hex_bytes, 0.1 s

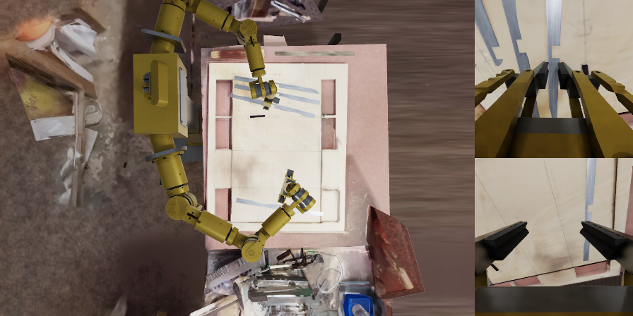R 197 1881 -68, 0 100 1, -30 1 -95, 90. L 124 1989 358, 1 100 0, -26 0 -96, 18. Camera 2025, -2 100 4, 100 2 0

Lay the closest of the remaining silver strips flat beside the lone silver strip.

8008008008008008000028097EC804805806802CC8
